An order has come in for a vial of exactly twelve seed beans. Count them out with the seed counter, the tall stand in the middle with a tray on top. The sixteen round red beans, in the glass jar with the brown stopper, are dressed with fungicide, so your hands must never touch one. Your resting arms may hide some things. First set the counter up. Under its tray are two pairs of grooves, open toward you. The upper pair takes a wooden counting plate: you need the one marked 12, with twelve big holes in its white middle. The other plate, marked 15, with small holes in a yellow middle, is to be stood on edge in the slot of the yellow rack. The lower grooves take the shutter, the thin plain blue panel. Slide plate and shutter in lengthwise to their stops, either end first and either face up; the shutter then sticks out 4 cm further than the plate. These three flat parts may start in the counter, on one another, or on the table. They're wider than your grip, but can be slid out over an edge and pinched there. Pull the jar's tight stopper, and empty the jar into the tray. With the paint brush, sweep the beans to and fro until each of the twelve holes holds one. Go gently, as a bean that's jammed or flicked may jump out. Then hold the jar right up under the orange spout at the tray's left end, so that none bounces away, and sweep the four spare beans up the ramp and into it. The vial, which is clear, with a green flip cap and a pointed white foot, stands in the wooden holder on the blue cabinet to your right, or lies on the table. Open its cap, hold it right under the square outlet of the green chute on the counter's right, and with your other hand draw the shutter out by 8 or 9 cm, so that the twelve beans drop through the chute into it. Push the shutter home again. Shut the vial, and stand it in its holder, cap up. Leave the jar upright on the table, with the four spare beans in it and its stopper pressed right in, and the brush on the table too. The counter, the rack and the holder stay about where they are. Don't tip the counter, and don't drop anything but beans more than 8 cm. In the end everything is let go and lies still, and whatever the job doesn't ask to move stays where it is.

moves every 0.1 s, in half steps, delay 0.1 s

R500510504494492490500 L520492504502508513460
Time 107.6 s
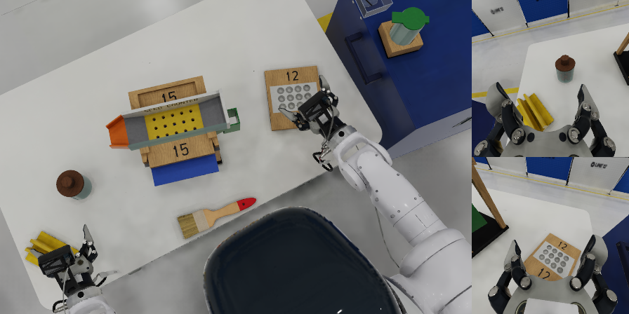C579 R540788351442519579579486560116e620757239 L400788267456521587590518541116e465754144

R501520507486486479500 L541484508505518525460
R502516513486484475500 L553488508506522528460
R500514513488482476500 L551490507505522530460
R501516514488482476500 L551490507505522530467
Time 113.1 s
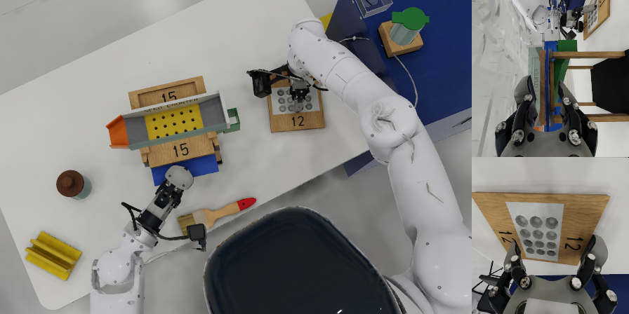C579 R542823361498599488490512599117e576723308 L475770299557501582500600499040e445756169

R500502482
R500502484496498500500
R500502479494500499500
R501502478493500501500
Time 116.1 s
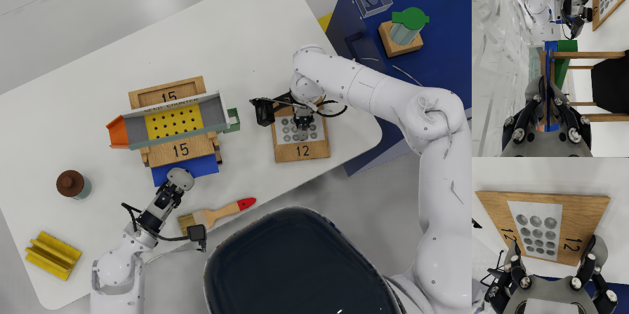C579 R545823340501598481489519598117e595718309 L476770298557501582500600499004e445755168

R505498462 L506500472
R504498459 L506500472
R504498459 L505500473
R506498460 L507500474
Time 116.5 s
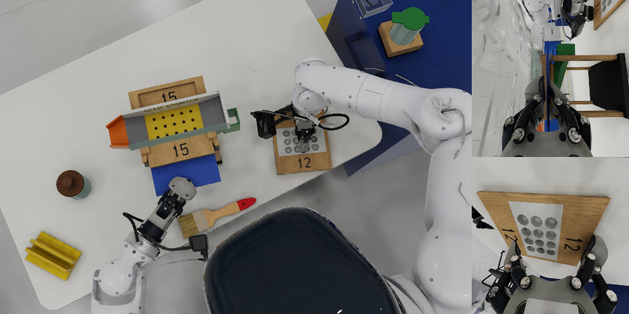C579 R545823332501598481489519598117e601717308 L477770292557501582500600499004e445754163

R506500460 L507500474
R506500460 L506500472
R506500458 L506500472
R506500458 L505500473
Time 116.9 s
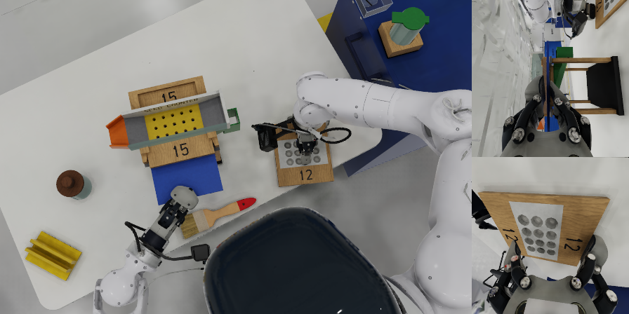C579 R546823323501598481489519598117e605716307 L478770287557501582500600499004e445752158

R506500460 L507500474
R507500461 L507500470
R507500465 L508500468
R504500480 L509500466
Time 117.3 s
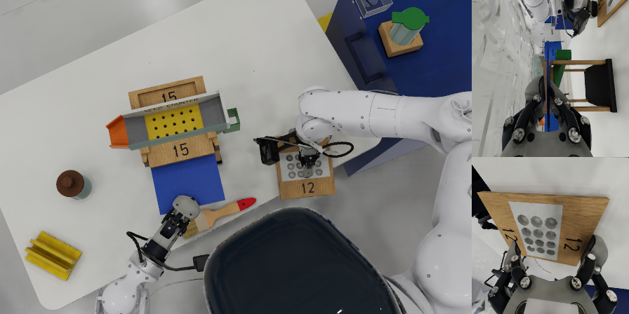C579 R547823315500598481489519598117e609716306 L479770282557501582500600499004e445750153

R504500488 L509500462
R506470489505498503500 L509500462
R508444484512496507500 L510500464
R504452493511498506500 L508500477
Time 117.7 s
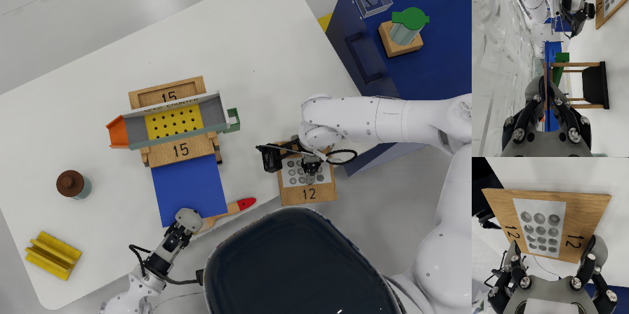C579 R548818311499599484487516598117e614714305 L481770275557501582500600499004e444747147

R509476480518494512500 L507500474
R515490463529490518500 L507500465
R524494442530488520500 L503510456500498500496
R521494443530488520500 L497518455
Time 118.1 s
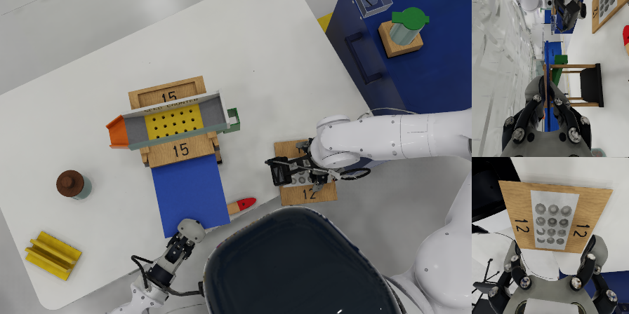C579 R551815305489599502480496598117e624710299 L482772268557501582500600499004e445744143

R521498452528488520500 L483528464503496499496
R518500458528488520500 L471538473502494501496
R517504468530488520500 L468544476500492500496
R514506469528488520500 L467540478500492500496
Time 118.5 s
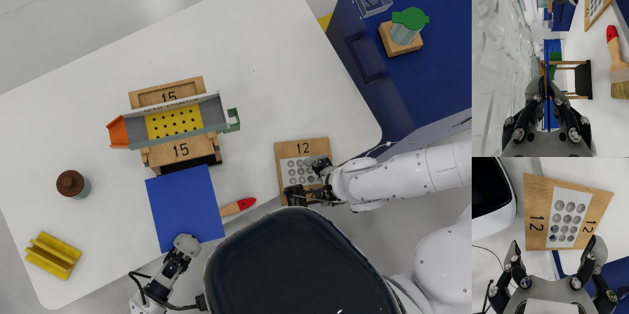C579 R554815297473593523474470592117e634709292 L477779262553501584499600499004e446742139

R515508476529488518500 L468542479501494498496
R514508478529486518500 L468540479503494499496
R515510481527486517500 L468542479502492501496
R516512486527488517500 L468542479500492500496
